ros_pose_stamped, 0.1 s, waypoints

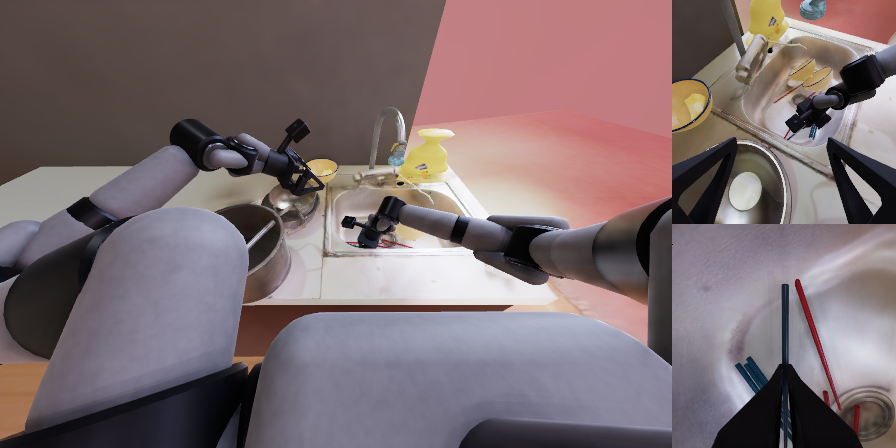R 496 -40 -115, 12 25 -96, 92 -40 0, 5. L 501 120 184, 38 -72 -57, -88 -47 0, 89. Base. Camera 63 60 459, 69 0 -72, 0 -100 0
right_pose: {position: {x: 0.4957, y: -0.0398, z: -0.1145}, orientation: {x: -0.829, y: -0.541, z: -0.119, w: 0.075}}
right_gripper: {position: 0.0053}
left_pose: {position: {x: 0.5014, y: 0.1199, z: 0.1842}, orientation: {x: 0.761, y: -0.457, z: 0.394, w: 0.240}}
left_gripper: {position: 0.0891}
base: {forward: 0.0000, left: 0.0000, turn_left: 0.000}

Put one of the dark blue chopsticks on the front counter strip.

right_pose: {position: {x: 0.4947, y: -0.0431, z: -0.1153}, orientation: {x: -0.831, y: -0.538, z: -0.115, w: 0.074}}
right_gripper: {position: 0.0000}
left_pose: {position: {x: 0.5012, y: 0.1197, z: 0.1839}, orientation: {x: 0.761, y: -0.455, z: 0.397, w: 0.237}}
base: {forward: -0.0003, left: -0.0002, turn_left: 0.000}
